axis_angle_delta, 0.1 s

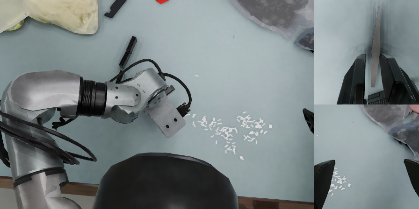R 243 -268 167, 73 34 -60, 42 -91 -1, 82. L 237 59 15, 1 3 -100, -72 69 1, 16. Camera 112 23 687, 18 2 -98, 12 -99 0

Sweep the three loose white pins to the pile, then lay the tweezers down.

right position: 0.0 0.0 0.0; rotation: -0.80 -0.43 -0.43 0.1
left position: 0.1 -0.2 0.0; rotation: 0.70 -0.70 0.09 1.9; gripper: 0.9
